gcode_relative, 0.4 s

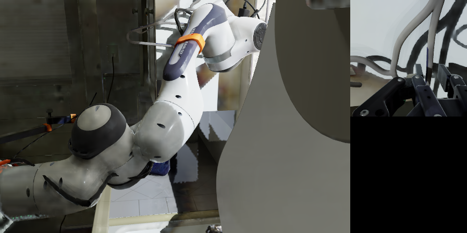R 624 406 673, -24 97 7, -18 2 -98, 28. Camera 291 -663 693, 23 92 -30, 97 -25 0

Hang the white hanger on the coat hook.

G91 G1 X-21.1 Y-41.7 Z3.4 A0.1 B1.7 C-3.0 S61.4
